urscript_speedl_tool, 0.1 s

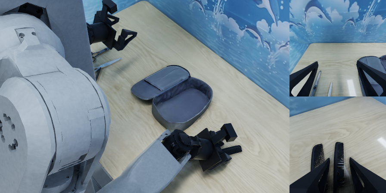R 232 934 515, 74 62 27, 29 7 -95, 47. L -64 782 882, 72 34 60, 64 1 -77, 89. Camera 948, 0 79 61, 100 0 0

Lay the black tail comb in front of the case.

speedl(in_tool([-0.008, -0.003, 0.021, 0.00, 0.00, 0.00]), a=5) # right
rq_move(118) # right
speedl(in_tool([0.000, 0.000, 0.000, 0.00, 0.00, 0.00]), a=5) # left
rq_move(2) # left
